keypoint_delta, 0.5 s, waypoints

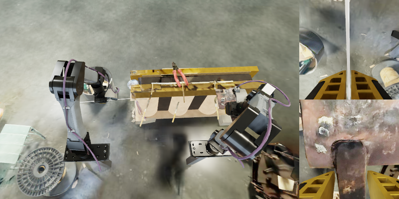R 433 791 345, -1 96 30, 100 0 3, 41. L -273 938 471, -2 100 0, 9 0 -100, 3. Camera 854, 1 89 45, 100 -1 0

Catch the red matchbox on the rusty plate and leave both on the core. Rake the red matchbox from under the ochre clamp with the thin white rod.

R500500500541500501458500499 L481501497498500505499500496
